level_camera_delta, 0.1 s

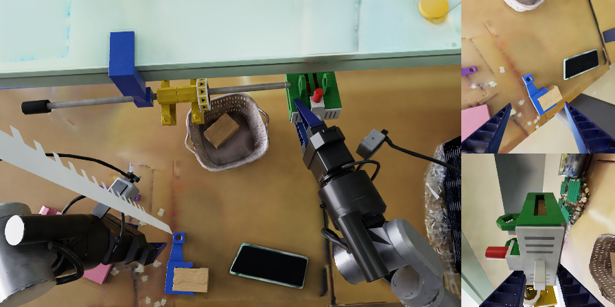R 125 608 238, -31 18 94, 7 98 -16, 38. L -167 713 5, 42 90 12, 84 -34 -43, 78. Camera 924, 0 97 24, 100 0 0

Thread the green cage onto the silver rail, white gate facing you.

R501502500500500500462 L500527477506516500499
